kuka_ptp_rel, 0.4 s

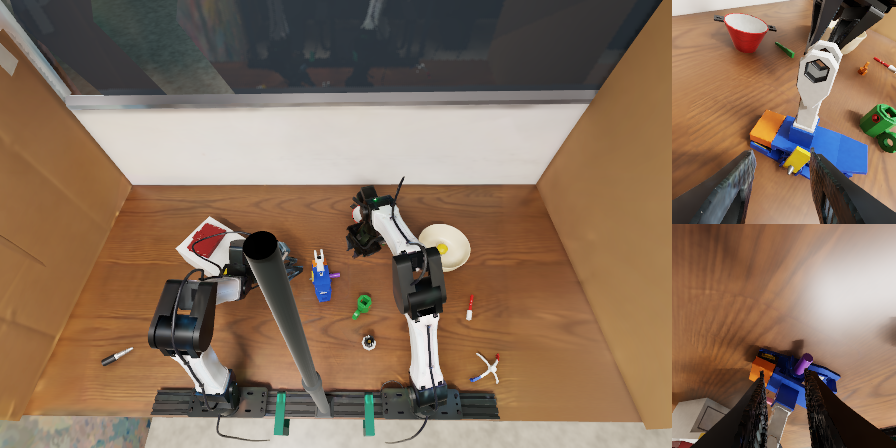R joints 15 126 105 -65 -20 75, 414 -83 97, -3 34 -94, -86 -49 -15, 28. L joints -3 102 40 20 53 20, 365 94 97, 39 -83 -41, -82 -51 26, 35. Camera -91 -44 1017, 55 2 -83, 1 -100 -1

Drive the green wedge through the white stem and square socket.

R: PTP_REL {A1 4.10, A2 -10.89, A3 -26.67, A4 30.86, A5 24.42, A6 -16.45}
R: GRIP(27.3)
L: PTP_REL {A1 0.83, A2 8.53, A3 14.27, A4 -24.31, A5 7.75, A6 19.50}
L: GRIP(36.1)
